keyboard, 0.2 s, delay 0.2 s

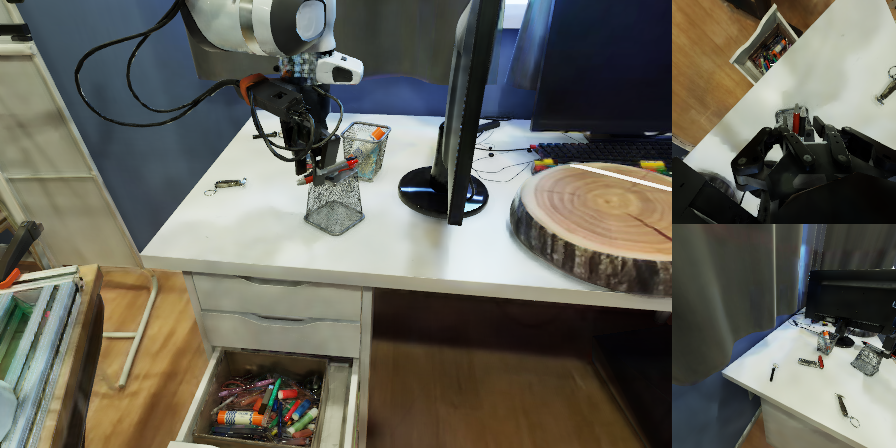R -51 367 680, -2 100 -2, -64 1 77, 49. Camera 489, -1 57 82, 100 1 0

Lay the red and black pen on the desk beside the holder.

> x44
